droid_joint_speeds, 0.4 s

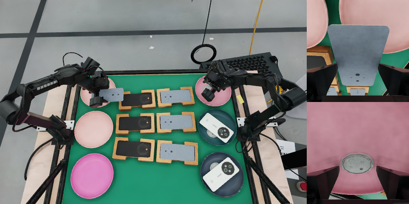R joints -63 88 37 -16 -9 -20, 255 -301 20, 27 32 -91, -76 65 0, 66. L joints 53 79 50 -44 19 46, 188 247 102, 2 -42 -91, 100 6 -1, 73. Camera -274 -6 989, 42 1 -91, -1 -100 -2

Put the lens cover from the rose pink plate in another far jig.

[0.00, 0.02, -0.02, 0.04, 0.00, 0.00, 0.18, 0.00, 0.00, 0.00, 0.00, 0.00, 0.00, 0.58]
